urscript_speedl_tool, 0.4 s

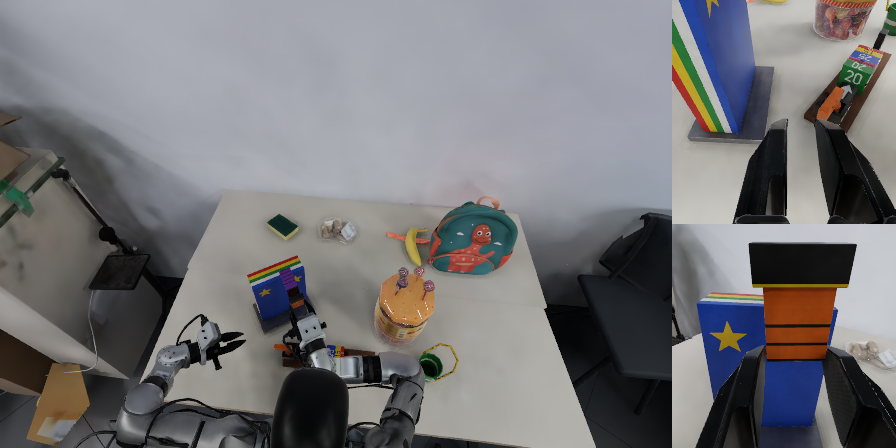R -77 814 406, -41 -5 91, 91 -5 41, 30. L -231 899 351, 83 34 44, 48 -2 -88, 14. Camera 1030, 2 77 64, 100 -3 0

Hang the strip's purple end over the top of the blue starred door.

speedl(in_tool([0.002, -0.032, 0.075, 0.10, -0.10, 0.07]), a=5) # right
rq_move(255) # right
speedl(in_tool([0.000, 0.000, 0.000, -0.01, 0.00, 0.00]), a=5) # left
rq_move(208) # left
